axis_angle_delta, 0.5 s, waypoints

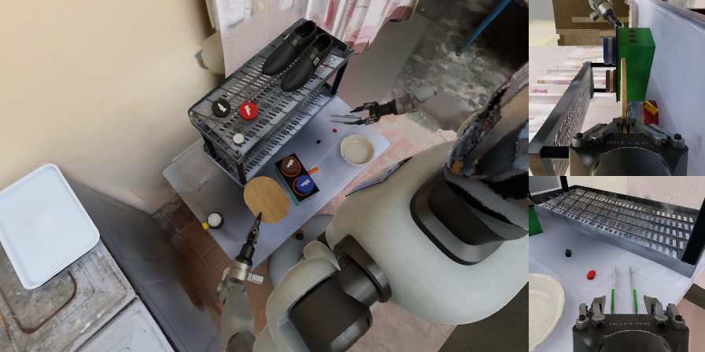R 369 -477 28, 57 59 -58, 72 -69 0, 59. L 262 139 69, 54 -84 0, 0 0 -100, 6. Camera 88 256 1091, 27 -21 -94, -62 -79 0

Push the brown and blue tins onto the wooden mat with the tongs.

right position: 0.4 0.5 -1.6; rotation: 0.69 0.45 -0.57 0.1; gripper: 5.8
left position: 0.0 0.0 0.0; rotation: -0.46 0.74 0.48 0.1; gripper: 0.0
